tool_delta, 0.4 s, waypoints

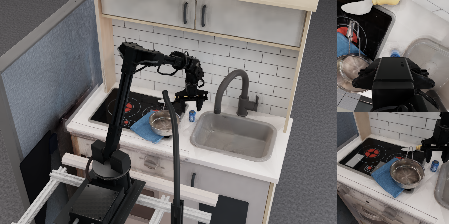R 70 879 1130, 1 100 1, 99 -1 10, 36. Camera 930, 0 62 78, 100 0 0

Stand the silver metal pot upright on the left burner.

R468465479498501501490
